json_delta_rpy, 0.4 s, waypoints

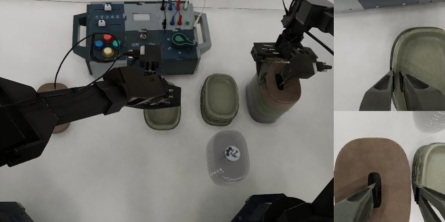R 363 -342 127, -35 8 -93, 1 100 9, 48. L 326 -22 82, 32 2 -95, -3 -100 -3, 5. Camera 4 -2 767, 39 -9 -92, -4 -100 8

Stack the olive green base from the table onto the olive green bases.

{"right": {"position": {"x": 0.0, "y": 0.3, "z": -0.2}, "grip": 0.71}, "left": {"position": {"x": 27.4, "y": -125.6, "z": 30.6}, "rotation": {"roll": -0.6, "pitch": -0.4, "yaw": -2.7}, "grip": 0.00}}
